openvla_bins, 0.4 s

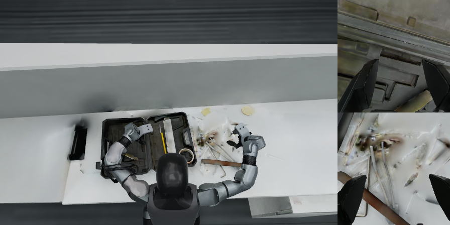R 358 144 1060, -31 2 95, 88 -38 29, 82. L -152 155 1136, 24 42 88, 38 79 -48, 56. Camera 1144, 2 -51 -86

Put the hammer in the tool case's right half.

128 128 128 128 128 128 255 98 144 118 126 150 180 168
